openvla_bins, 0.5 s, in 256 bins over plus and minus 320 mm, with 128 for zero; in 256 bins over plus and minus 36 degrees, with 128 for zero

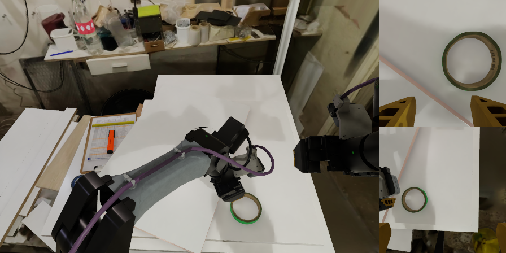R 276 65 480, -1 22 98, 100 3 0, 93. L 117 162 663, 40 52 76, 28 72 -64, 46. Camera 712, -1 -65 -76

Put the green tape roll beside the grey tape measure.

128 128 128 128 128 128 255 138 140 146 128 129 128 124
